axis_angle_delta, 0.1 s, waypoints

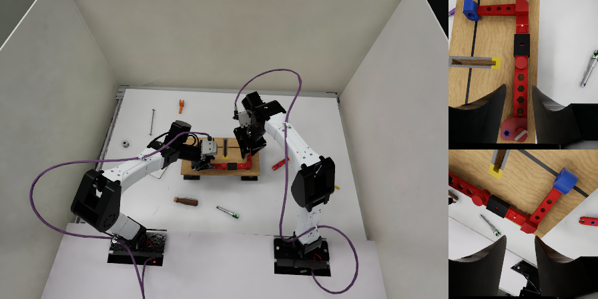R 319 -90 157, 3 30 -95, 49 -83 -25, 40. L 289 41 128, 8 -85 -51, -100 -8 -4, 36. Camera -108 -23 984, 47 2 -88, 5 -100 0

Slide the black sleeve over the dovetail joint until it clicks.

right position: -0.4 2.3 0.7; rotation: 0.56 -0.35 0.75 28.2; gripper: 4.0
left position: -0.2 -0.1 -0.8; rotation: -0.58 0.81 -0.07 1.6; gripper: 3.6
